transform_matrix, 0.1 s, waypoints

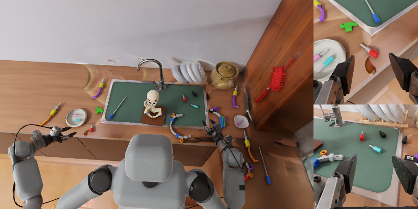R 432 -330 154, 89 29 -35, 30 -95 -1, 52. L 308 533 146, 66 -45 -60, -59 -81 -4, 47. Camera -163 -35 1227, 55 3 -84, 6 -100 0
right matrix: 0.337 0.303 0.891 0.432 0.097 -0.953 0.287 -0.330 0.936 -0.010 -0.351 0.154; gripper: 0.052
left matrix: 0.464 -0.589 0.662 0.308 -0.382 -0.807 -0.450 0.533 0.799 -0.044 -0.599 0.146; gripper: 0.047

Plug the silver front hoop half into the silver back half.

right matrix: 0.492 0.278 0.825 0.441 0.126 -0.960 0.248 -0.362 0.862 -0.018 -0.507 0.129; gripper: 0.048
left matrix: 0.393 -0.708 0.586 0.320 -0.513 -0.698 -0.499 0.479 0.763 -0.105 -0.638 0.138; gripper: 0.026
